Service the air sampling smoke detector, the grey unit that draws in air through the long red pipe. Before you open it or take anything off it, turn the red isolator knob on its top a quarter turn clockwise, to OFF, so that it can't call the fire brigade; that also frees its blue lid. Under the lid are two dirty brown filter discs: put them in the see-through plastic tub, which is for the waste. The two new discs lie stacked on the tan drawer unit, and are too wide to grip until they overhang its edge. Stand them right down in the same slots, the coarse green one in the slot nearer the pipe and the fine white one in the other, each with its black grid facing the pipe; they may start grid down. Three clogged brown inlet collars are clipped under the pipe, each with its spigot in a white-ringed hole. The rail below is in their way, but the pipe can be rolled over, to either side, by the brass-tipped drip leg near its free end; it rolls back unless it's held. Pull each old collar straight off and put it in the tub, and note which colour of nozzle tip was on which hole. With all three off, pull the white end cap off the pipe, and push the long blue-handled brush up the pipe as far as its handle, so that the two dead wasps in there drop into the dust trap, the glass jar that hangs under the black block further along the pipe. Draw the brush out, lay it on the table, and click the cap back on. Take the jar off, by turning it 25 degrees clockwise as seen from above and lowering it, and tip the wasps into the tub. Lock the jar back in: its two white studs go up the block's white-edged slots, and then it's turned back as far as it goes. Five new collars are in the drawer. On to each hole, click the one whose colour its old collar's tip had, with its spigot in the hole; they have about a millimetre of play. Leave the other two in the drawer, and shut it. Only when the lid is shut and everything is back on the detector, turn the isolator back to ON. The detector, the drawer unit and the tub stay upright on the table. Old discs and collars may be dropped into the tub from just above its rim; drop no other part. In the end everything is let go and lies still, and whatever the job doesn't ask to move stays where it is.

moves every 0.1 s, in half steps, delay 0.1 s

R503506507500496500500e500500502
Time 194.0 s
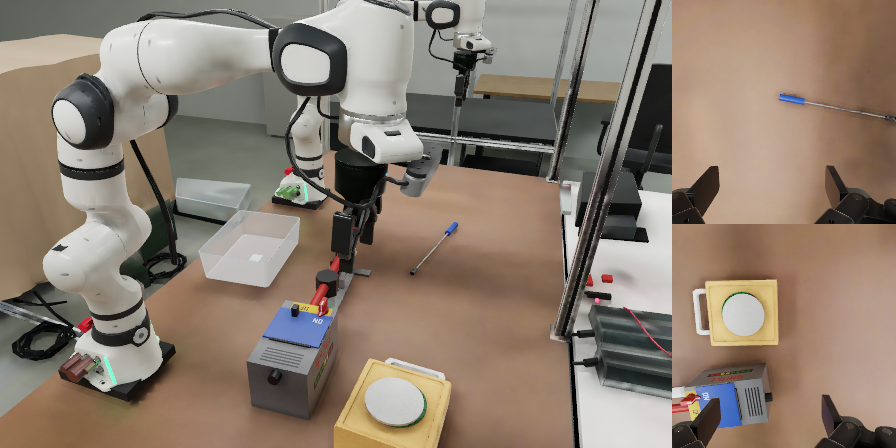C529 R509605407498600501462500408089e407556453 L607608662502600500463501407090e497557708

R512524524500484500500e497498508
R525548550500468498500e492494515
R529570577500454498500e483490522
R526588597500444498500e476488525
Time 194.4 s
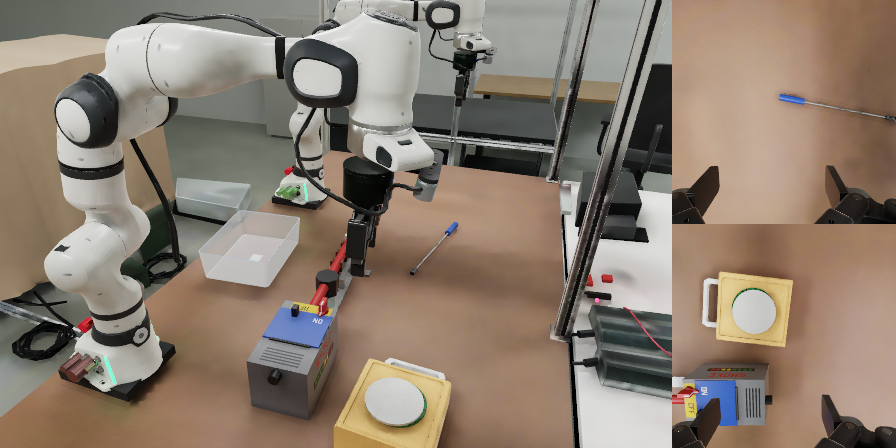C529 R513614418498600501484501401089e406555456 L607608662502600500463501407090e497557708

R519602614501434496500e472488526
R508614629501428496500e467486527
R491622640501424496500e463486527
R476622642501422496500e464488525
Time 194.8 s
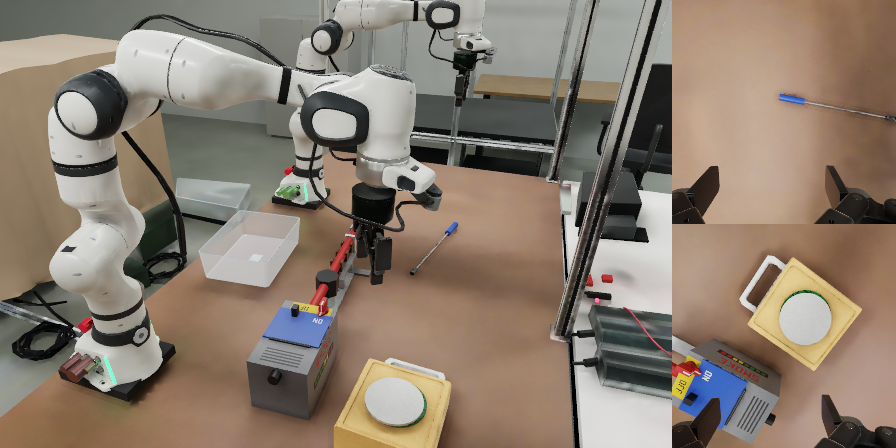C529 R515638446498600502539502408089e401553462 L607608662502600500463501407090e497557708

R459620635501422496500e462490521
R444612625499424496500e461490516
R434600611499430496500e463492515
R433588593500440498500e466494511
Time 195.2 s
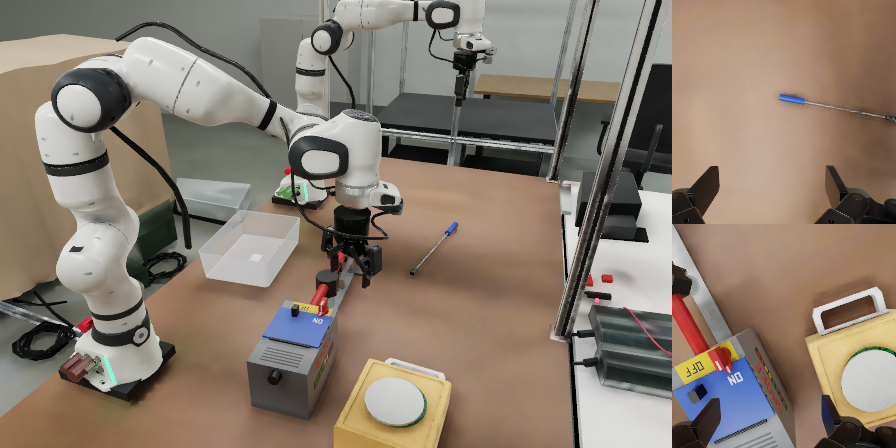C529 R504663475499600501583501445089e395551466 L607608662502600500463501407090e497557708

R439570569500450498500e473496506
R454550548500462498500e479496503
R471526528500478498500e484498500
R491506505500494498500e492498499
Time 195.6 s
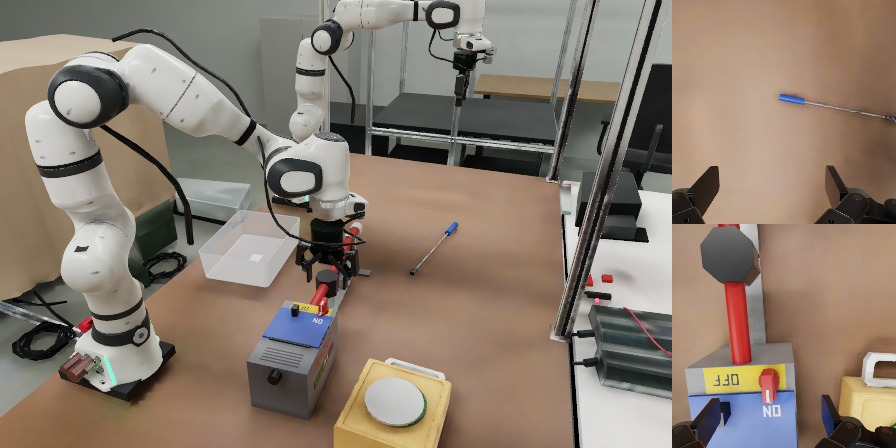C529 R494674486499600500596501471089e391551467 L607608662502600500463501407090e497557708

R501498496
hold
hold
hold
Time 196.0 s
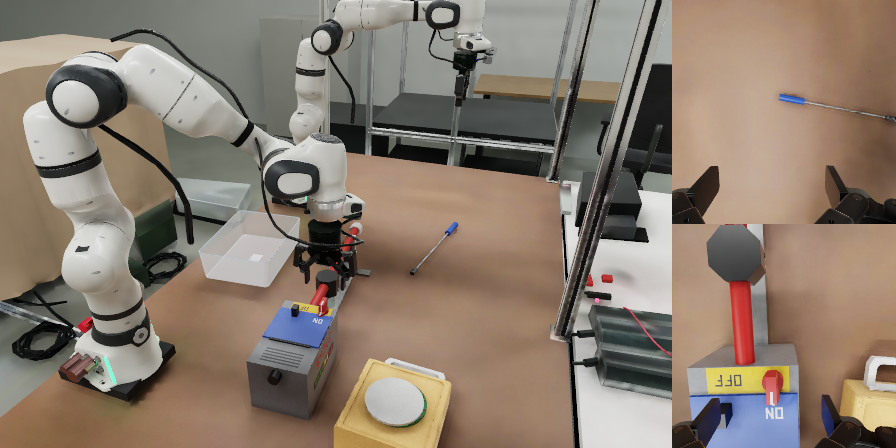C529 R494674486500600501596500471089e390550467 L607608662502600500463501407090e497557708

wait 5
R498514500500498500460
R498530498500498500460
R498540498500498500460
R501534496500500500460
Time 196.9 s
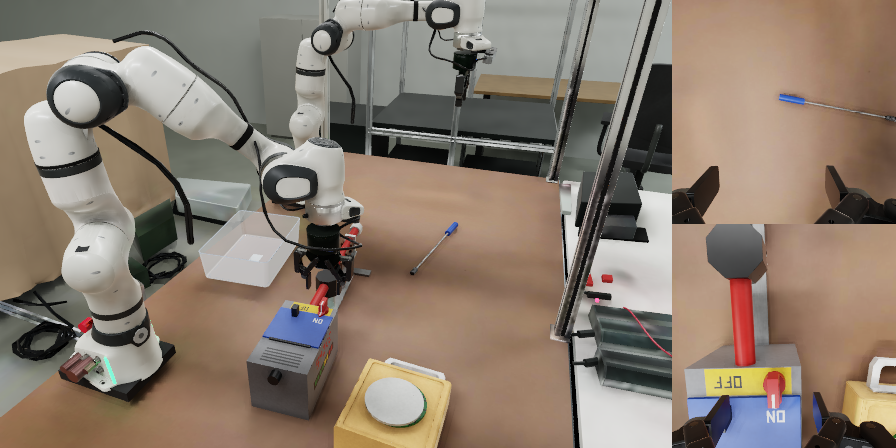C529 R493679486500600500596500471066e391551467 L607608662502600500463501407090e497557708

R500522498500500500466
R500510498500500500476
R500510498500498500485
R500512498500498500495
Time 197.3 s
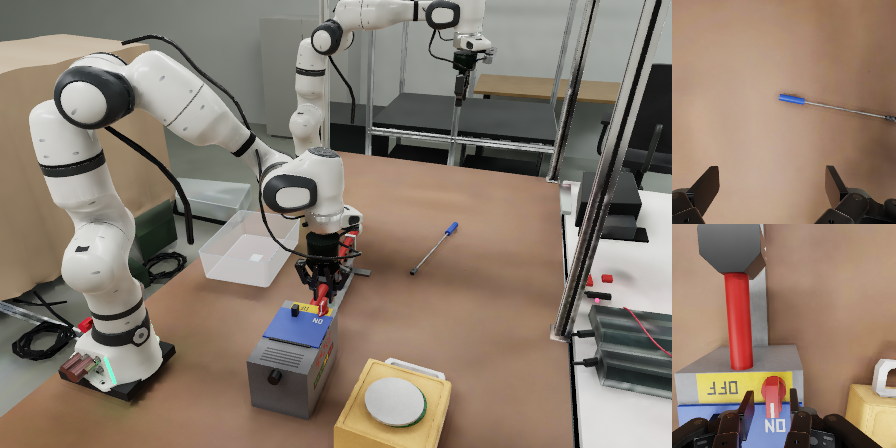C529 R493682485500600500596500472032e393551468 L607608662502600500463501407090e497557708

R500518498
R502518498
R502514498
R502508498
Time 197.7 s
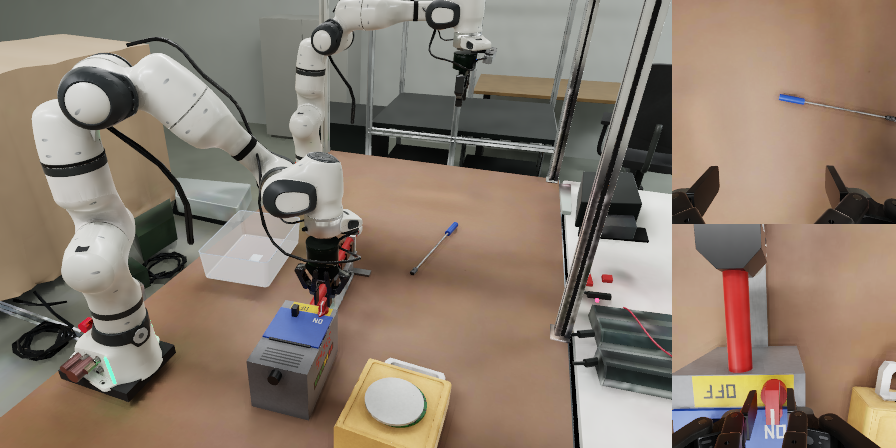C529 R493685485500600500596500472032e395551468 L607608662502600500463501407090e497557708

R500506498
R502504498500500500468
R502502498500500500468
R502502498500500500472
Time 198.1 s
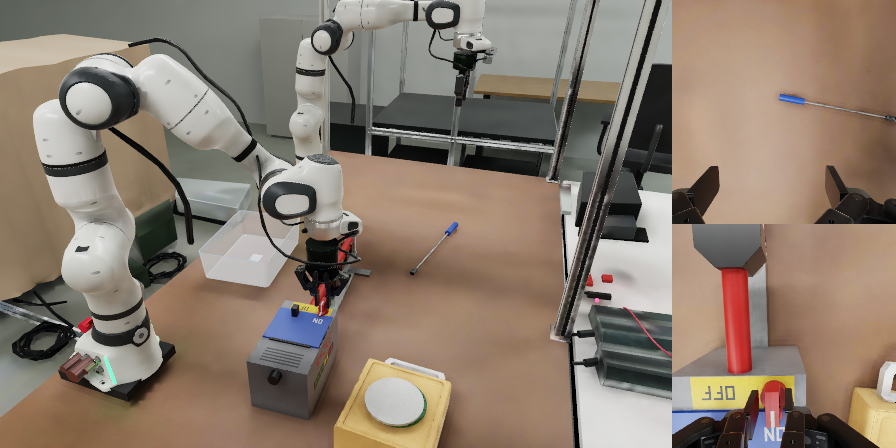C529 R493686485500600500596500472023e395551468 L607608662502600500463501407090e497557708

R502502500500500502481
R500502500500546502487
R500502500500590502487
R500502500500602500487
